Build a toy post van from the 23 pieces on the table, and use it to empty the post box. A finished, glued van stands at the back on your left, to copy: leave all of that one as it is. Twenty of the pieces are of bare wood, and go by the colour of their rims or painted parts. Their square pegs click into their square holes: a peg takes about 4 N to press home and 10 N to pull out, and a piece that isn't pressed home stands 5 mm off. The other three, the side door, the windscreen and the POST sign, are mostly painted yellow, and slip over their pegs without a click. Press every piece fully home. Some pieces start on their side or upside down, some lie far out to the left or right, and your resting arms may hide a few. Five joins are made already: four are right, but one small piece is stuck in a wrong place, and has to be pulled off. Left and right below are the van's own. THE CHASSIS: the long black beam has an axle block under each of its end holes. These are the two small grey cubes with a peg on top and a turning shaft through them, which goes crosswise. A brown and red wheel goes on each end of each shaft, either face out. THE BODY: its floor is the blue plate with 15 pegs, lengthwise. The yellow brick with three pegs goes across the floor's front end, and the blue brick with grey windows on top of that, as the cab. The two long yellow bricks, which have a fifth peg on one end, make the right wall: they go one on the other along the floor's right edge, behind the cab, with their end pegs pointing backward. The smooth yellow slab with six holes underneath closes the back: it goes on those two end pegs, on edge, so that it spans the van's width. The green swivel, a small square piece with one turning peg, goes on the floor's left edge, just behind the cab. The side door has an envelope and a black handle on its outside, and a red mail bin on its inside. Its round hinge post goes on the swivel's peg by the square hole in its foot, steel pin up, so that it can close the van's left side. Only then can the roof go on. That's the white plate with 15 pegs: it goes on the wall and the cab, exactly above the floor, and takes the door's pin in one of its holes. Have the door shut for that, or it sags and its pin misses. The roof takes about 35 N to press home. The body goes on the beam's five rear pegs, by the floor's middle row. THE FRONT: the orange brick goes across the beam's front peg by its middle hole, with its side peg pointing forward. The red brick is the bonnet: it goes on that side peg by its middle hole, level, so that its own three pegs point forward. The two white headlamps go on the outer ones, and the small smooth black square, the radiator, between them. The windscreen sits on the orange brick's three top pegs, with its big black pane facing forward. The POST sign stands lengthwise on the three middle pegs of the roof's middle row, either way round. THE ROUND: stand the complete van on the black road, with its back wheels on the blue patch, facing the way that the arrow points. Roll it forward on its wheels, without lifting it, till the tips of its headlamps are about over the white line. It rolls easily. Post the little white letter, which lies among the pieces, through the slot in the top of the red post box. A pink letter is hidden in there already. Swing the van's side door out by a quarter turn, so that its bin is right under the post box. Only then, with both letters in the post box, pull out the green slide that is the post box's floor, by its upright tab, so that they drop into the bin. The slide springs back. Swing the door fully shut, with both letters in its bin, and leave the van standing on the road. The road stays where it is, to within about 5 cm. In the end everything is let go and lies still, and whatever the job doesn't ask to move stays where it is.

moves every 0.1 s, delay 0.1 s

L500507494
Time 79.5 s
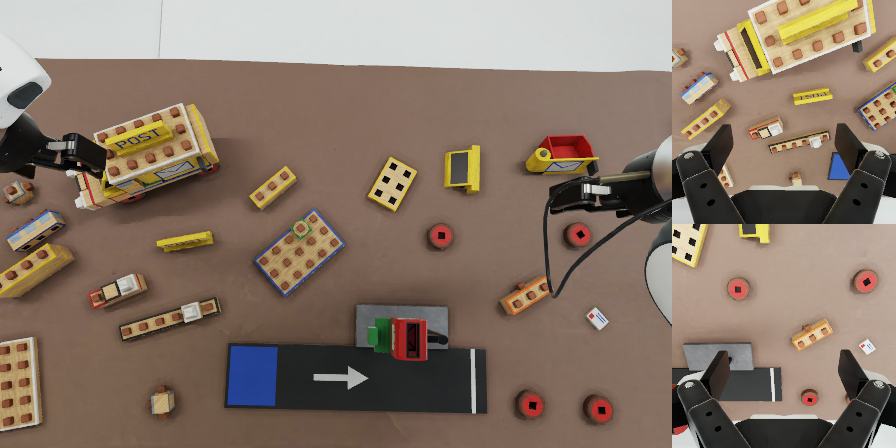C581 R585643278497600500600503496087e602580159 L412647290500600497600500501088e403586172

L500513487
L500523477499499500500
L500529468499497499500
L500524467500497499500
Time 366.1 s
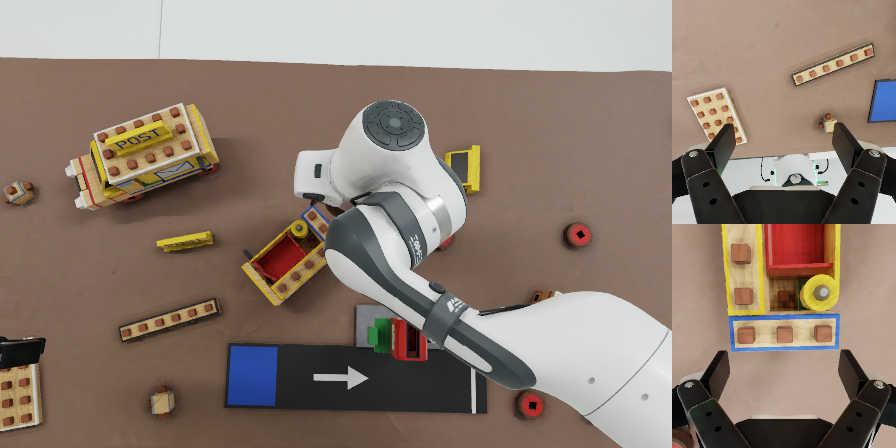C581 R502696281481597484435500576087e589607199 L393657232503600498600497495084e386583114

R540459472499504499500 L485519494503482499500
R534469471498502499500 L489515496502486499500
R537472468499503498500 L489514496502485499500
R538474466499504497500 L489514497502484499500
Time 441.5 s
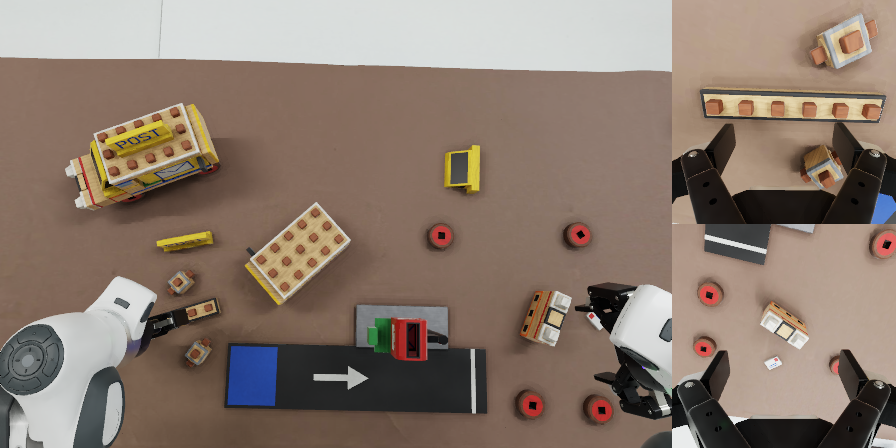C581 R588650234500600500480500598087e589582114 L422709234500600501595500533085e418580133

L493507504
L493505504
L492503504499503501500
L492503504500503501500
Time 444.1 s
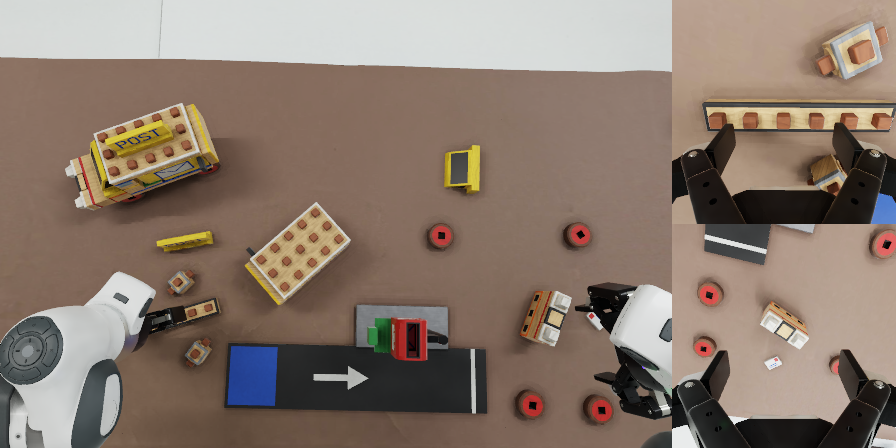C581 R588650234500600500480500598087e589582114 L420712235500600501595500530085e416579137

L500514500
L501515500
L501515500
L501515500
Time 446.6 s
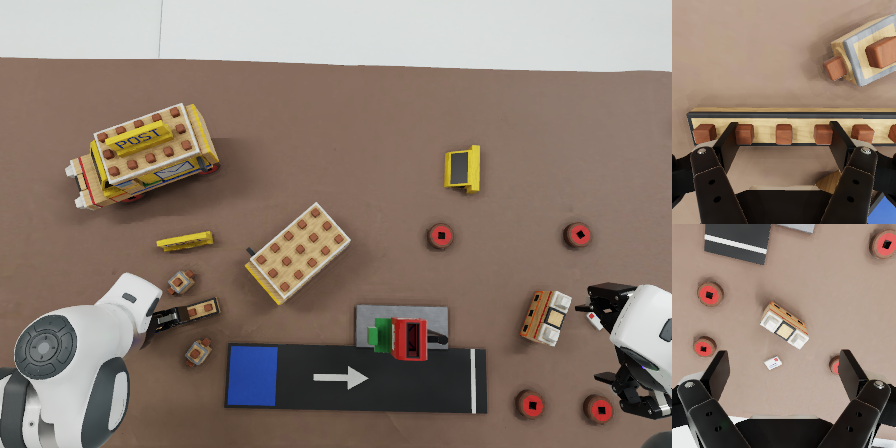C581 R588650234500600500480500598087e589582114 L420718235500600501595500530078e414579143

hold
hold
hold
hold
hold
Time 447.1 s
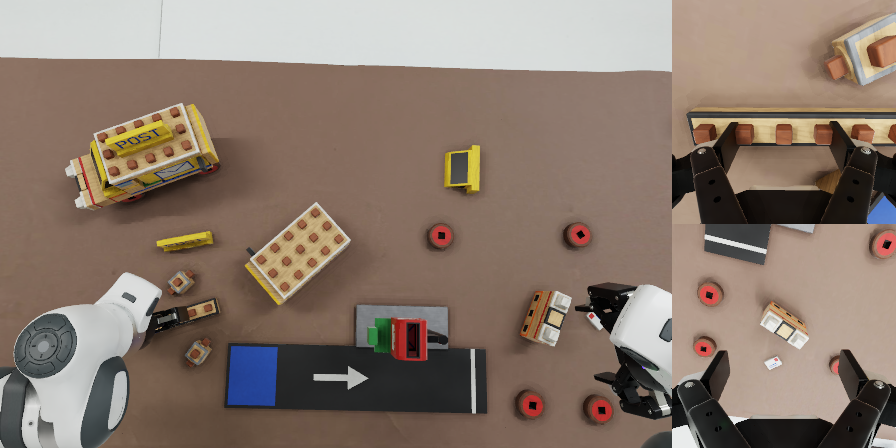C581 R588650234500600500480500598087e589582114 L420718235500600500595500530078e414579143

hold
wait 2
L500490501
L500481500
L503472501500506500490
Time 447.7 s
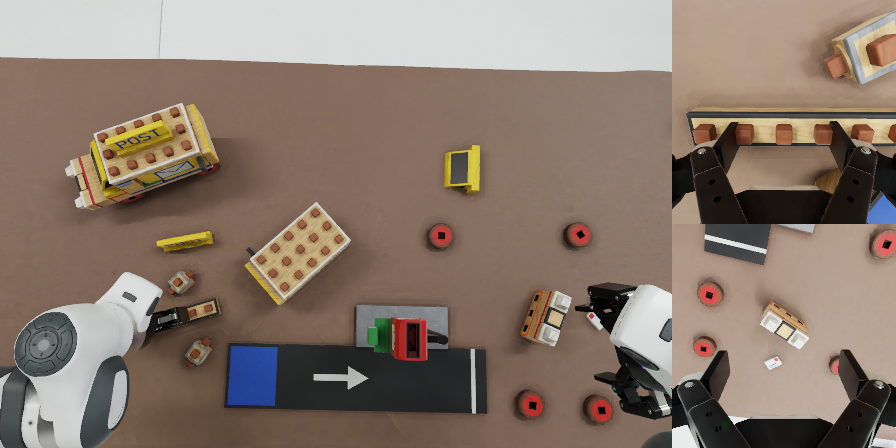C581 R588650234500600500480500598087e589582114 L421717235500600499595500530078e414579142

L504465502501512500490
L507465502502519500490
L510468501502523500490
L512473501502525499490
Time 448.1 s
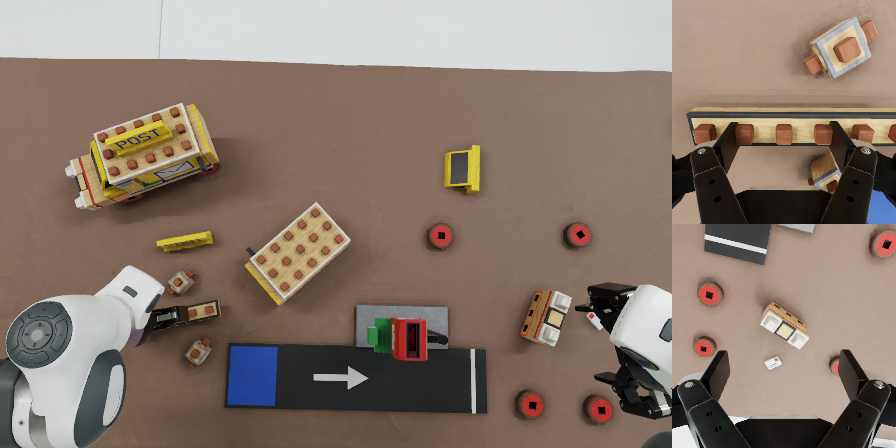C581 R588650234500600500480500598087e589582114 L422710236499600497599501517078e415579139

L513477501502526499490
L512481502502527499490
L512483502502527499490
L512484502502527499490
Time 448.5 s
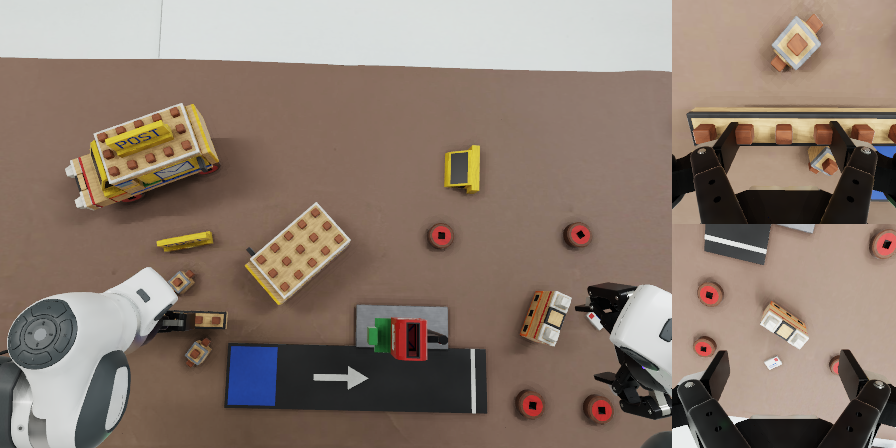C581 R588650234500600500480500598087e589582114 L427705238499600498600501492078e416579137

L512484503501527499490
L512484503501528499490
L513485504501528499490
L515486505501528499490
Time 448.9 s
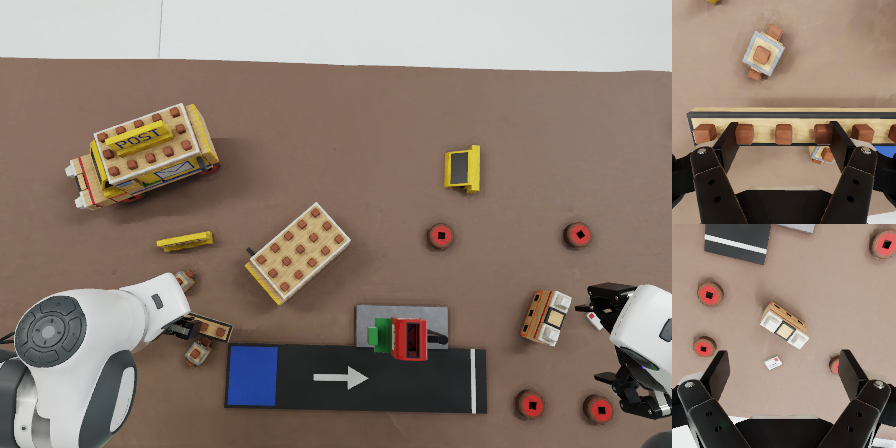C581 R588650234500600500480500598087e589582114 L430702239499600498595501469078e415579136

L516488505501528499490
L519491506500528499490
L521494507500527499490
L517497506499520498490
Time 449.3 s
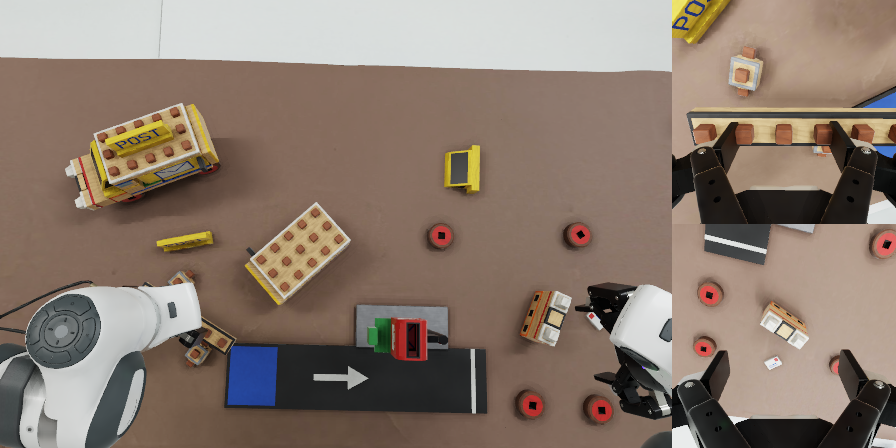C581 R588650234500600500480500598087e589582114 L435699240497600500584502446078e415579136

L514505505499516497490
L511510505499513497490
L510513505499511498490
L510512506500509498490
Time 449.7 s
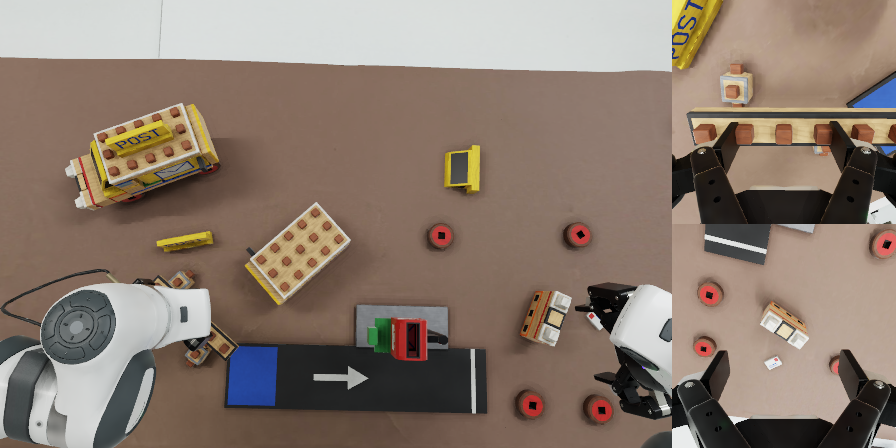C581 R588650234500600500480500598087e589582114 L437699241497600499575501434078e414579138

L510512506501507497490
L509512505501506497490
L507513504501505497490
L506512504501504498490
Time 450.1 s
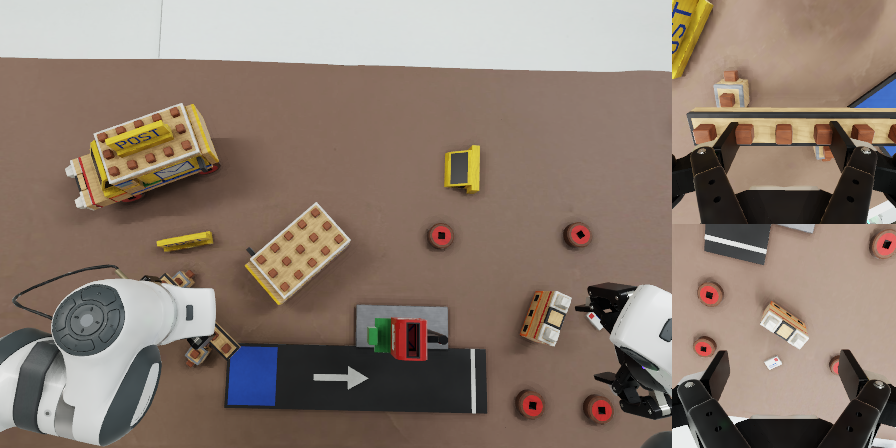C581 R588650234500600500480500598087e589582114 L438702242498600498573501432078e413579141

L505510503501504498490
L505507503502504498490
L505505503502503498490
L505504503502503498490
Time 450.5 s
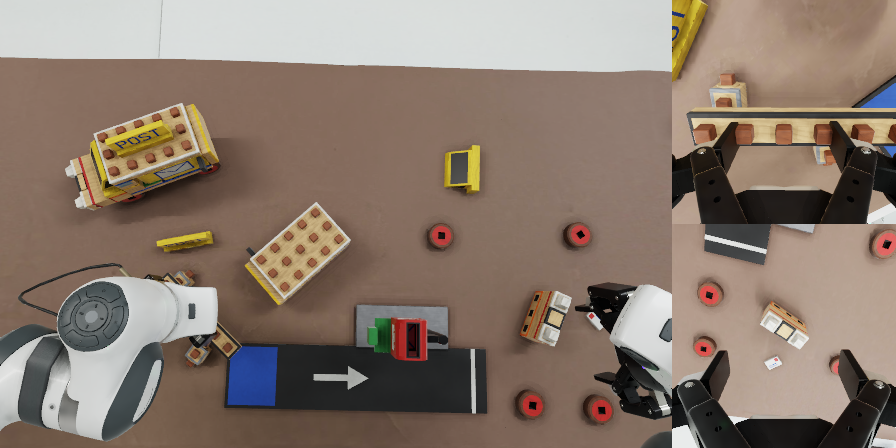C581 R588650234500600500480500598087e589582114 L439703242498600498573500431078e413579143

L504504502502503498490
L504504501501503499490
L502504500
L501502499
